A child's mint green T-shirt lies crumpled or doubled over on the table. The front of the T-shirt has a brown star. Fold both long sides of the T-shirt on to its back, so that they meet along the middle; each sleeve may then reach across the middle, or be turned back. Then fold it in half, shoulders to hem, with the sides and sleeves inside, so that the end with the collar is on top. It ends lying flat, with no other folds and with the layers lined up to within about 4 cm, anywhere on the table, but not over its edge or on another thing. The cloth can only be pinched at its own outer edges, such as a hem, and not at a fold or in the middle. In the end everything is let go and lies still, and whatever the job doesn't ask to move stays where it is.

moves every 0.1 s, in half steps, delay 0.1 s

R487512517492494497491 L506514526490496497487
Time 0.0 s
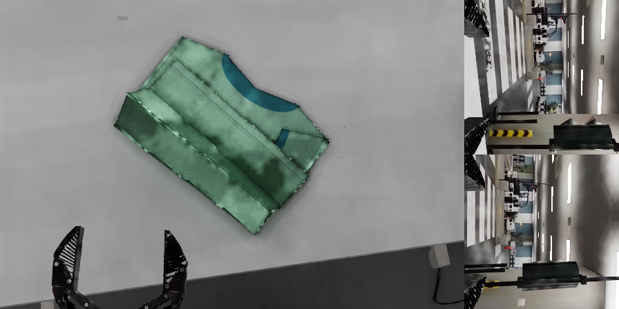C575 R588707292490475596599499510097e591680167 L466717292505496600600502495097e444693150

R474522534481488491491 L511530551482494493487
R472518536481486491492e563472520 L514520559483494491489e495544544
R470518536483486491487e568472526 L514520559483492491482e483548553
R462526538479484491490 L520522563484494493486
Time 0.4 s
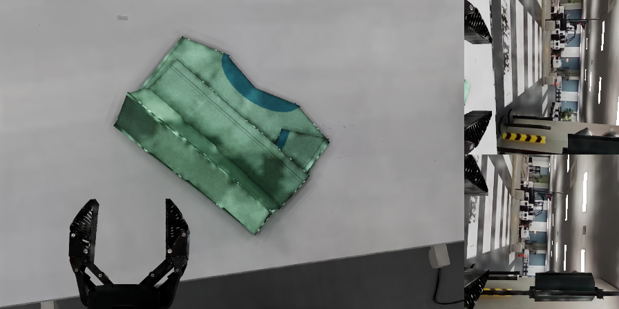C575 R584711299482487598598496517087e598677169 L467724301500510600600497500083e446699156

R468522534481486491493 L518520559483494491490
R472516536483486491488 L514520557483492491484e508544566
R470522538481484491490 L514524561481492491487e501548576
R470518536483486491493 L518522559484496495490
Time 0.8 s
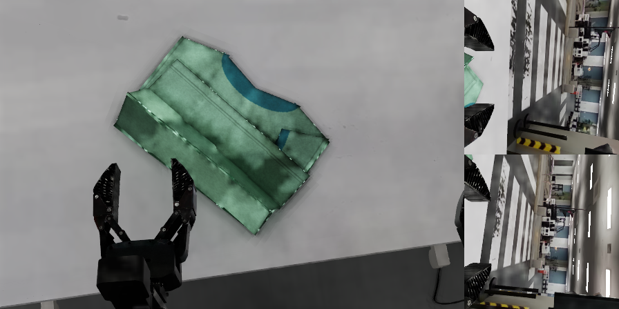C575 R577717306472503596596493528075e608674175 L471730312496524597599491507066e449708167

R470518536481486491488 L520526557484494493485
R468520540479486491490 L522536557479492491487e521534585
R470516538483486491493 L519532555481492491491e507530586
R470516538483486491488 L519530555484494495488
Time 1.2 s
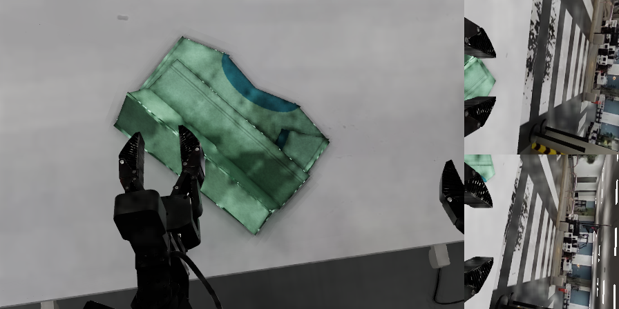C575 R571722314463519591592493539063e617672183 L475737323493538592598486513050e454715183

R468520540481484489490 L525540553482494493490
R468514540485484491492 L525542549482494493493e491514585
R470516540485486491488 L525544545484494495492e479510585
R468522540481486491490 L529548542484494495493
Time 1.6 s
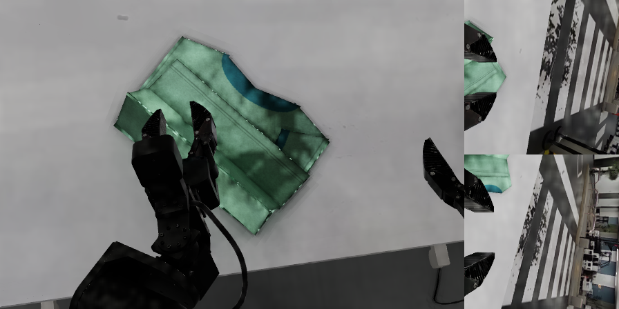C575 R565728321456533583587493549051e625671196 L480745333491550586596483520040e455718199

R468518540483486491493 L530548536484496495495
R469524542483486491490 L534548532484496495500e486498573
R471536542481486489492 L536552530484494497500e485494575
R472536540483486489494 L532552528486496499500
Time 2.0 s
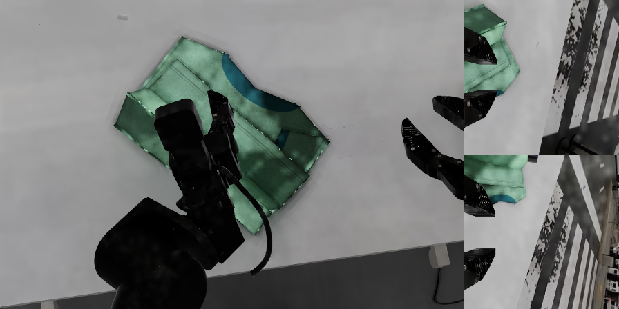C575 R559733328451547573581495558040e631671212 L486756339490561579595481526035e453718214

R474544538485488491494 L533550522488496497500
R476556536486490493495 L535552518488496495500
R478558531488490493500 L535550518488496497500
R485538521492492497500 L523532513492498500500e489486551
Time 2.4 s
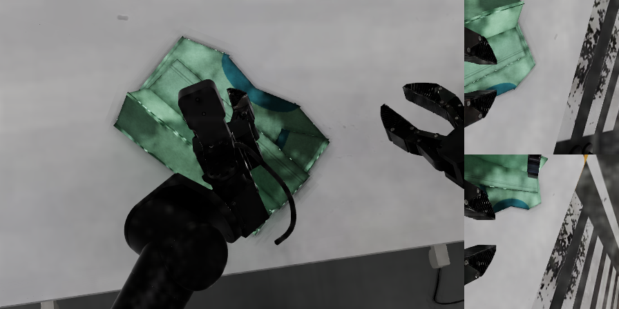C575 R554743335448558563576497565033e632672230 L494766343490568572593480531035e453716226

R489532519494496498500 L519524511494500500500
R491534515496498496500 L515526509494498500500
R489532513496498498500 L517526509494498498500
R491526509 L514520507
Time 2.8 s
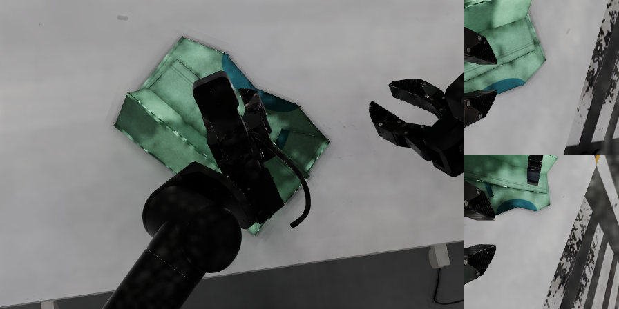C575 R551750339447562559574499568032e629677236 L498772345490572569592481534035e452714234

R497522508498498498500 L510516505496498500500
R496518504 L510514503e494486528
R496514506498498498500 L506508508
R496516504 L502510506498500500500
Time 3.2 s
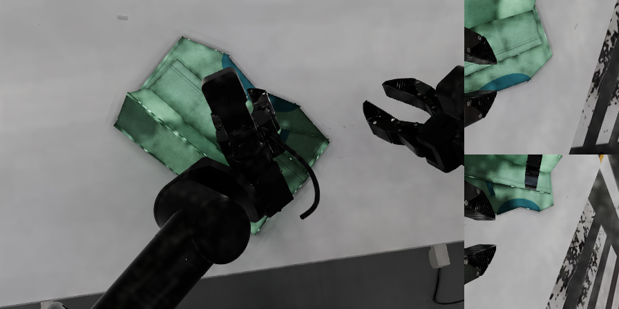C575 R550754340447563557573499569032e626681237 L500775346490574567592480535035e452711239

R496514506 L506512504
R496516504496500500500 L508508505498500500500
R496512502 L506506502e493488522
R498504502
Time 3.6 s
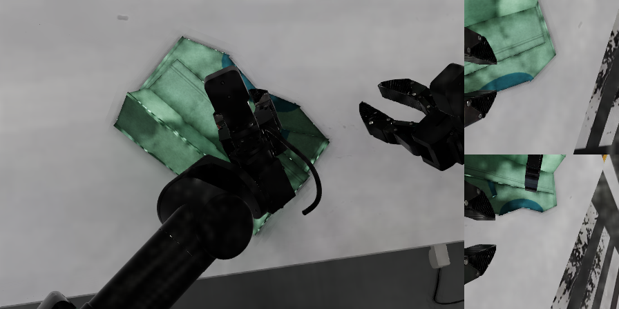C575 R550757341447564556572500569032e625683238 L502777346490575565591480536035e452710242

L496500502
L496502500
L496502500
hold
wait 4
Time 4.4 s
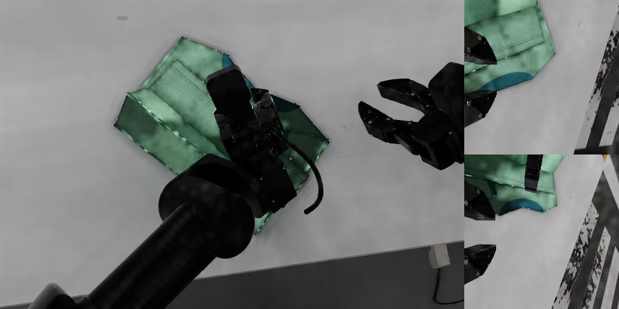C575 R549757341447564555572500569032e625683239 L502777347490575565592481536035e451709244

L500506500
L498510498
L502510496
L504512496
L502516494e491494513
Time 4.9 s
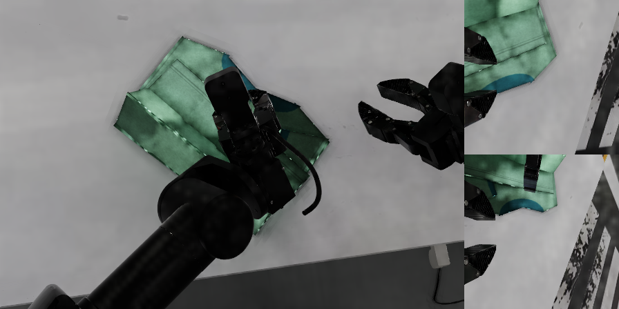C575 R549757341447564555572500569032e625683239 L501779347490575565591481536035e451709244

L504512494e489492515
L498510500
L500512498
L502512496
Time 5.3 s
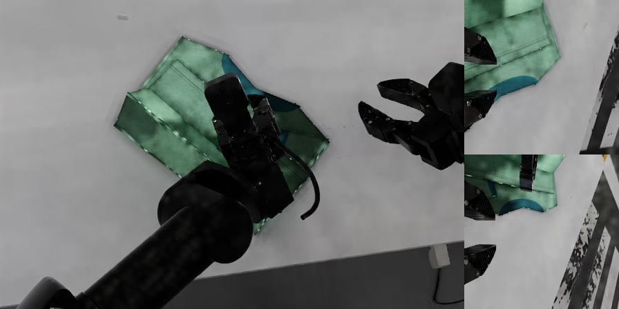C575 R549757341447564555572500569032e625683239 L500782346490575565591481536035e450708245

L506512496
L506514496e499494510
L506512498e497492512
L500510502
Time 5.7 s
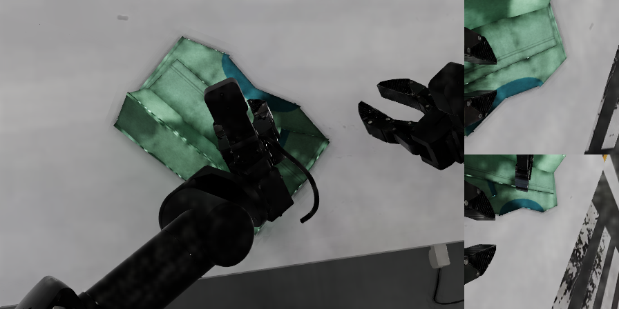C575 R549757341447564555572500569032e625683239 L501784345490575565591481536035e450708245

L502512502
L504512500
L506512500
L504514500
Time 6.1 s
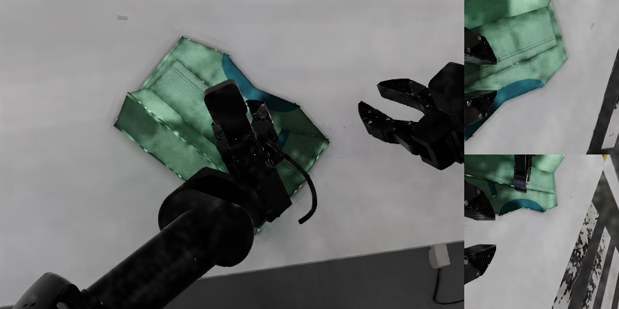C575 R549757341447564555572500569032e625683239 L500787345490575565591481536035e451708246

L506512498
L500500500
L500500500500500500500
hold
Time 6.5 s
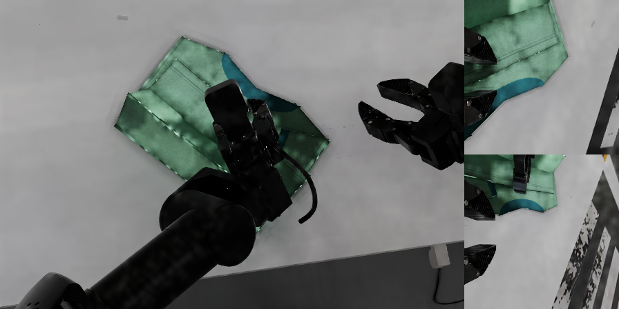C575 R549757341447564555572500569032e625683239 L501787346490575566591481536035e452707247

L504502498
L506502498
L506500498
L506500498500500500465
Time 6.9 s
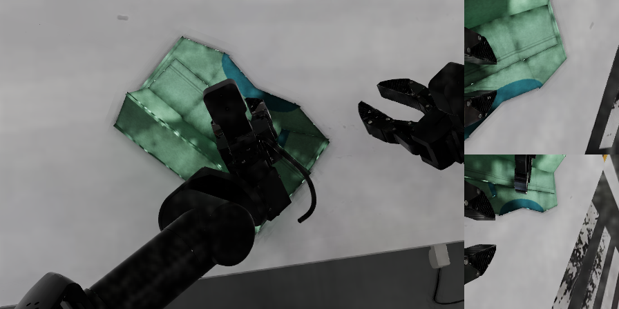C575 R549757341447564555572500569032e625683239 L500787346489574566591481536035e452707247

L506502498500500500465
L504502498500502500475
L500500498500500500489
L498500500500500500489
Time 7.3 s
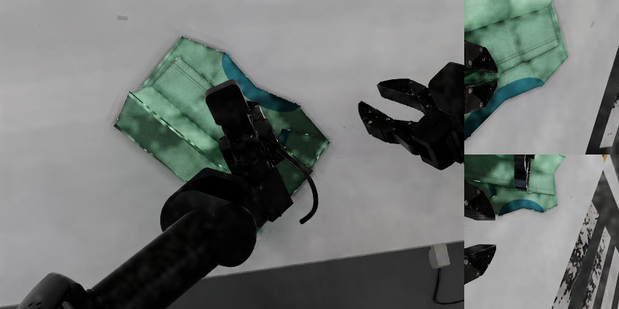C575 R549757341447564555572500569032e625683239 L501787346490574566591481536012e452708247

L500500500500500500489
L500486500
L500472500
L502476502
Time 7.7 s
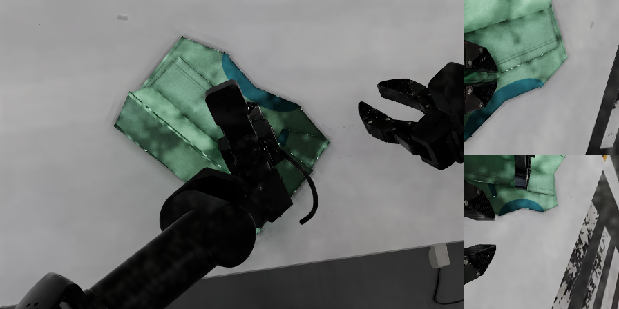C575 R549757341447564555572500569032e625683239 L501786346489575566592482536012e451708247

L502488506e491494509
L498496502e493494508
L496496504
L498498502
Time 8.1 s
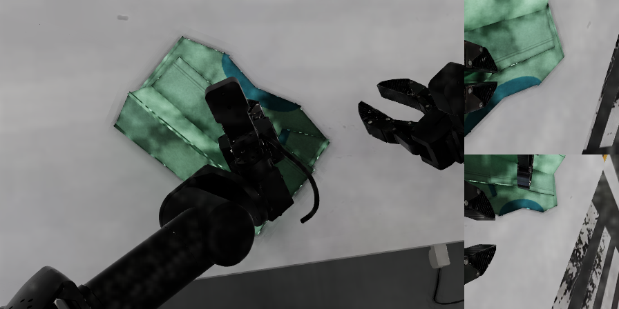C575 R549757341447564555572500569032e625683239 L501784346490574566591481536012e449707247

L500496504
hold
hold
hold
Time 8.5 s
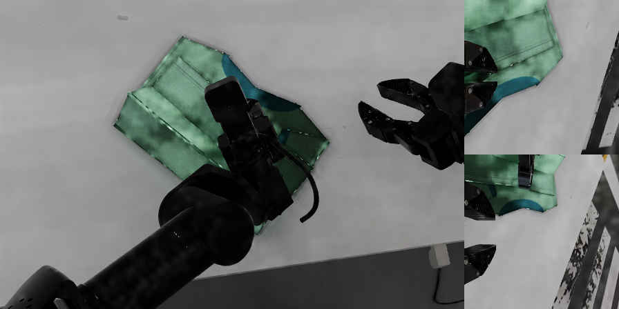C575 R549757341447564555572500569032e624684239 L501784346490574566591481536012e449707248

hold
hold
R473506510500498500500 L496476494496500500490
R445512519498496500500 L491452489494500502490
R433512522 L492438495498500502490
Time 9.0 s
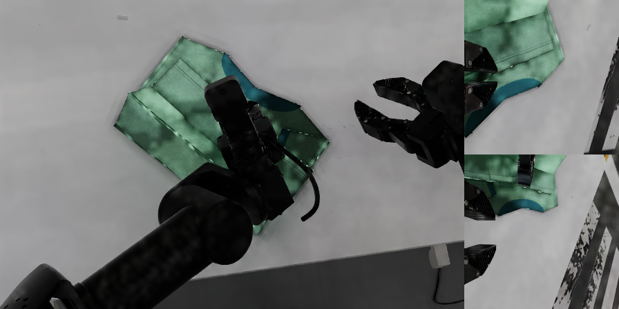C575 R546759342447565555572500570032e622686240 L500781345488576564591483537012e447707248

R435510526498496500500 L493438490496502502490
R435514524 L489440487494502502490
R435510526498496502500 L488440493496500504490
R437516524 L487442487496500504490
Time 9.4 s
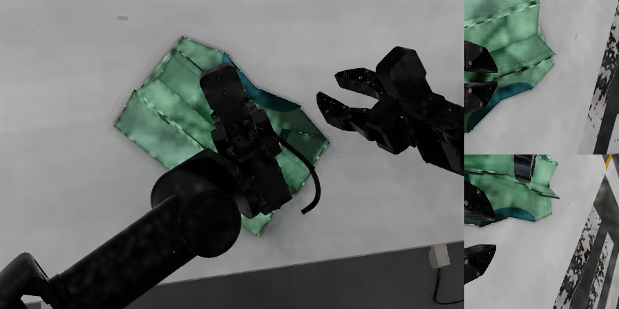C575 R533762347445566552570502572032e613694247 L497770342486578561592487537012e441705249

R437520526498496500500 L483442483496502504490e465484512
R437520520 L479446485496502504490e465482514
R441526522496498500500 L477448481496502506490
R445536519 L476452473494502504490
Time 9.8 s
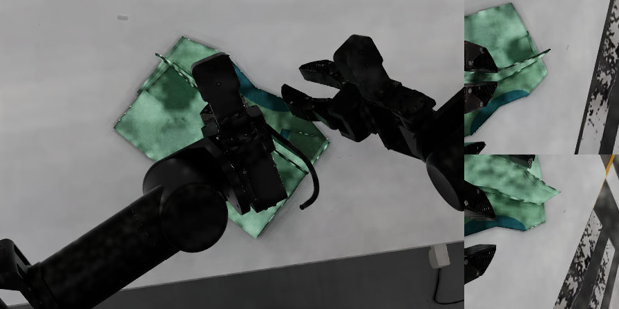C575 R520766351444566550568503573032e603700254 L493759338483580558592492538011e435703251

R453536517498498500500 L475458478496500504490
R471522510 L483470489
R481522509 L487480487498500502490
R483526509 L481484483e454452535
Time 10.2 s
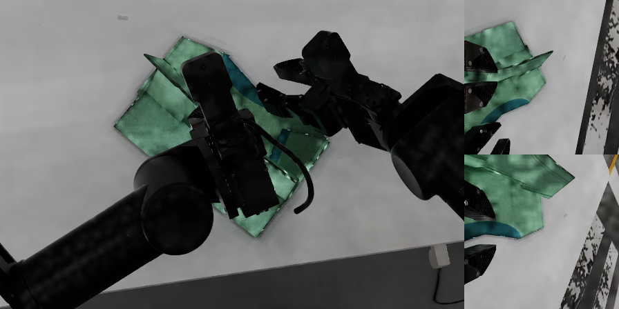C575 R512772354443567548567504574032e595703258 L489753334481581555592496538011e430700252

R482528503 L481482487500502504490
R488522505498498500500 L484482493500504506490
R490516505 L490486493
R492512506 L490490493
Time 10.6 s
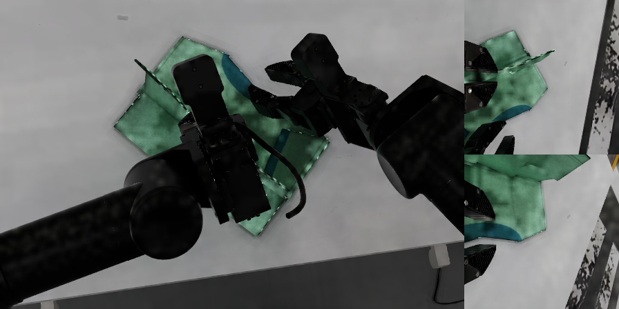C575 R509777355443567547567505574032e591704259 L486750331480582554593498538011e422691259

R490512503 L492492493
R492512502 L492492493498500502490e487466519
R492512502 L490492493e487464521
R494510504 L490490497
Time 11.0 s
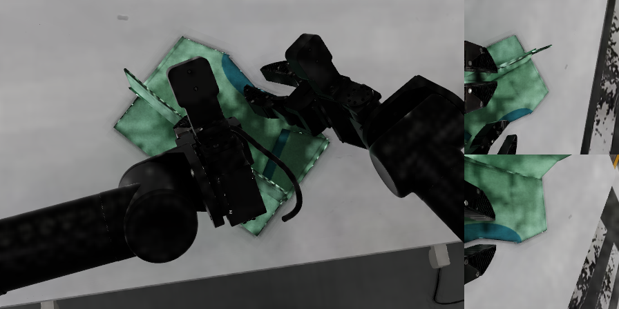C575 R508779356443567547567505574032e588705260 L485749329479582553593499538011e420686262

R496504502 L496496496
hold
hold
hold
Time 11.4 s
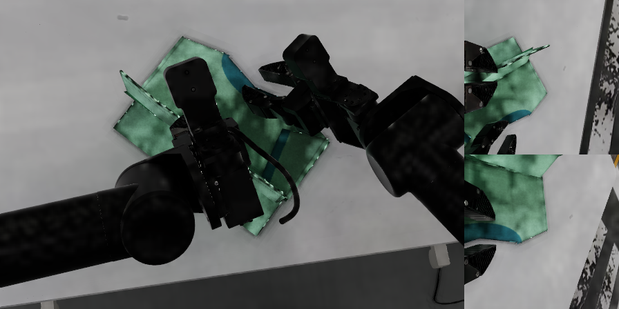C575 R507780356443567547567505574032e587705261 L484748329479582553593499538011e419683263

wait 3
R498504502
R498510504
R500514502
R502516502
